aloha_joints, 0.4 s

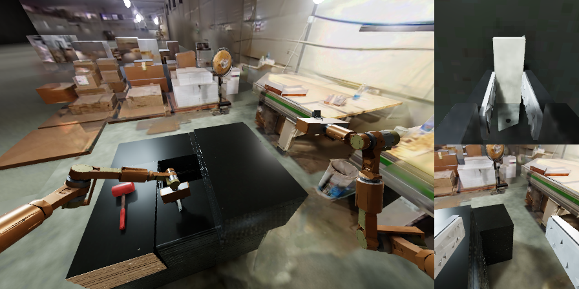R joints 133 -74 -73 -113 13 77 8, 737 -410 557, 97 1 -26, 1 -100 0, 56. L joints 22 75 6 -60 -78 55 -82, 624 237 32, 1 -1 -100, 36 -93 1, 17. Base. Camera 116 0 883, 79 0 -61, 0 -100 0
[0.376, 1.313, 0.107, -1.041, -1.364, 0.967, -1.439, 0.20, 2.325, -1.287, -1.282, -1.964, 0.235, 1.351, 0.138, 0.67, 0.000, 0.000, 0.000]

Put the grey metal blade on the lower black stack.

[0.386, 1.325, 0.110, -1.015, -1.368, 0.956, -1.426, 0.13, 2.325, -1.287, -1.282, -1.964, 0.235, 1.351, 0.138, 0.66, 0.000, 0.000, 0.000]
